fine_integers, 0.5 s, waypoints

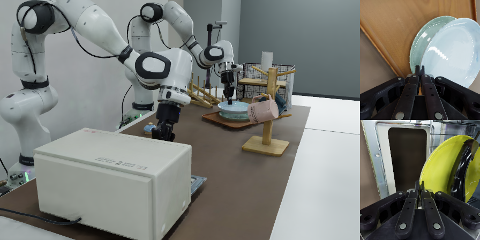R 542 -445 108, -4 -45 -89, -2 -89 45, 5. L 521 452 66, 23 -35 -91, 52 -74 42, 5. Camera 999 -1325 537, -38 87 -30, 92 40 0
54220,-44475,10763,26777,-327,-443,459,52050,45226,6606,25930,8168,1660,458

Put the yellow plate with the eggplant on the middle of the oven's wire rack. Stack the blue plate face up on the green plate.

53353,-45497,11127,26613,-192,-51,0,52493,45545,6138,25673,8600,1829,0
